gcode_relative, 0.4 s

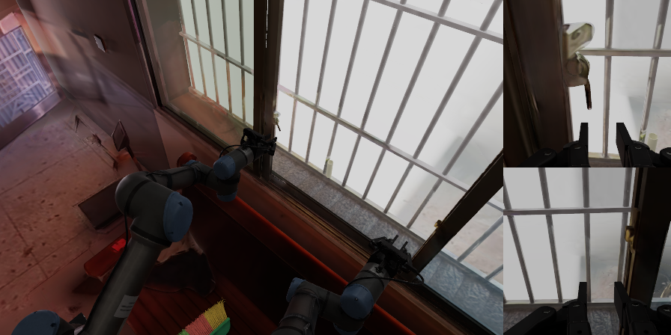R 889 -233 407, 97 0 -26, 0 -100 0, 27. L 977 375 390, 96 9 -26, 9 -100 0, 27. Camera 207 -236 1359, 47 44 -76, 69 -73 0

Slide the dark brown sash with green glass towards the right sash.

T1 G91 G1 X0.1 Y0.1 Z0.4 A0.0 B0.0 C0.0 S26.9
T2 G91 G1 X39.3 Y5.3 Z-22.2 A0.0 B0.0 C0.0 S26.1
